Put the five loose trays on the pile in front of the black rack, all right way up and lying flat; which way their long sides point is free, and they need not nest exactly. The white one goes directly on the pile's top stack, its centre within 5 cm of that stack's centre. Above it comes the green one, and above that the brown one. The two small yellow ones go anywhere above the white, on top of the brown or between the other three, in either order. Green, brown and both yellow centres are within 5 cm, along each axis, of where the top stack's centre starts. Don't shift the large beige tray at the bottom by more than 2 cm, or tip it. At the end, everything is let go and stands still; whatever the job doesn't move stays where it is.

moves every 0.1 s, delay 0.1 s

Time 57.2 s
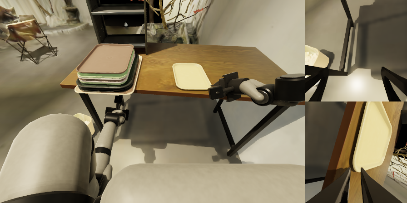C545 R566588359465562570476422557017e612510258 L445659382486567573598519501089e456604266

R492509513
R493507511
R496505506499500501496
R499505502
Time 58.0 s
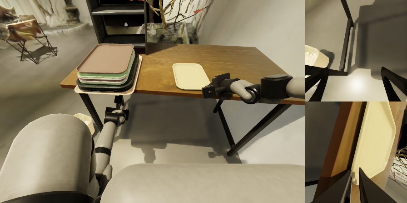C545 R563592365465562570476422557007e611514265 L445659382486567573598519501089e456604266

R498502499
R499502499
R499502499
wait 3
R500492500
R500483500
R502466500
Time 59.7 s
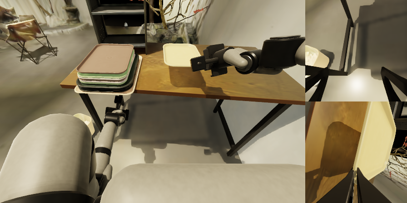C545 R544564367466562571478422558004e606505264 L445659382486567573598519501089e456604266

R425486502
R424487502
R424489501
R425491502
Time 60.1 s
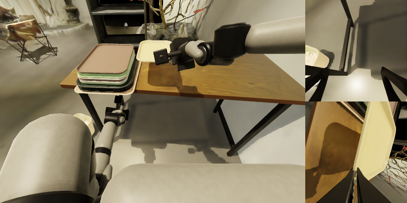C545 R514560368466563570477422559004e595505282 L445659382486567573598519501089e456604266

R427493503499499500497
R427496502
R428498500
R436501499
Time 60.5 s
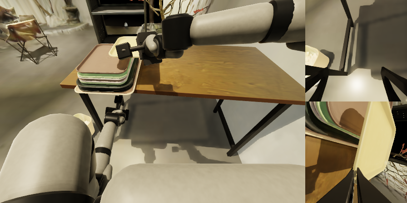C545 R486557370466563570477422558004e576508297 L445659382486567573598519501089e456604266

R443500499
R455503500499500500497
R463505500
R476514500
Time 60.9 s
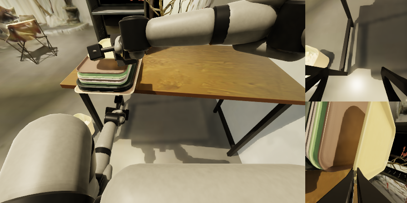C545 R466559371466564569477423559004e558512304 L445659382486567573598519501089e456604266

R485520500
R495520501
R500516502
R501506502
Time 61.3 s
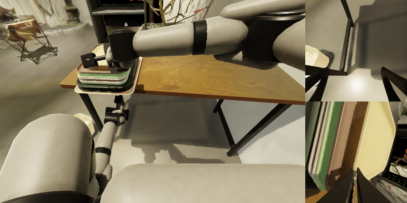C545 R460567370465565568477424561004e552517306 L445659382486567573598519501089e456604266

R501501502
R502499502
R502499502
R501499502
R502499502
R501499501
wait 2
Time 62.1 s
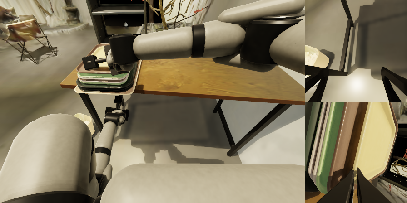C545 R460568370466564568477424560004e552518306 L445659382486567573598519501089e456604266

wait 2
R501500500500500500515
R501499500500500500515
R503495494500500499512
R506490489
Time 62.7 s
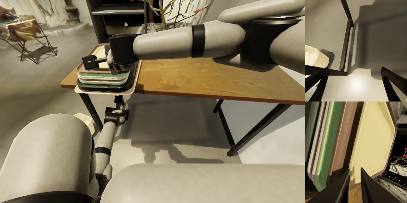C545 R460567370466564569477423560017e552517306 L445659382486567573598519501089e456604266

R508481477
R516477474
R515473470500501501516
R514475468500501501516
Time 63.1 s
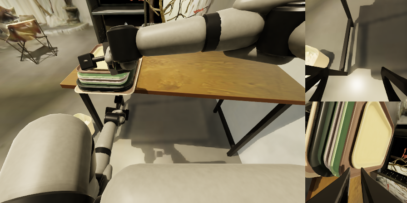C545 R464561361466564569476423559021e556513304 L445659382486567573598519501089e456604266

R511482470499500500521
R509485475499500500513
R507489483499501500512
R505492487499500500506
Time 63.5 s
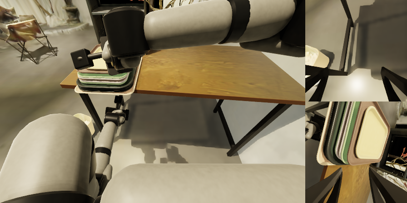C545 R467554349466564569476424560045e561509302 L445659382486567573598519501089e456604266

R503496493
R502498498
R502499500
hold
